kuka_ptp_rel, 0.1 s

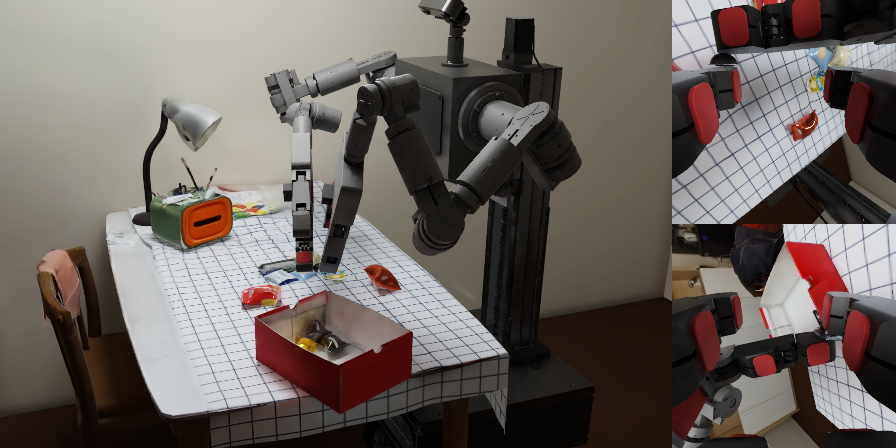R joints -19 81 12 -100 -126 -45 -67, 457 187 199, 26 82 -51, -20 -47 -86, 106. L joints -142 -78 124 -116 -74 112 -57, 374 131 178, -1 -53 -85, -39 -78 49, 106. Camera 943 1740 851, -32 -88 -34, -94 34 0

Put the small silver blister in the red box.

R: PTP_REL {A1 0.89, A2 4.35, A3 -0.26, A4 4.68, A5 0.00, A6 0.16, A7 -2.11}
L: PTP_REL {A1 3.23, A2 3.87, A3 -5.60, A4 -2.15, A5 -2.25, A6 -0.22, A7 3.36}
